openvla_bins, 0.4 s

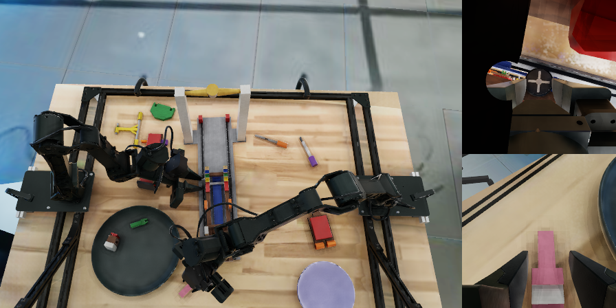R -108 348 924, -53 73 44, -69 -67 28, 32. L -101 91 1056, 86 28 43, -6 -77 64, 33. Camera 1037, 2 -40 -92

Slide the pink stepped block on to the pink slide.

127 128 129 127 127 127 105 128 128 128 128 128 128 0
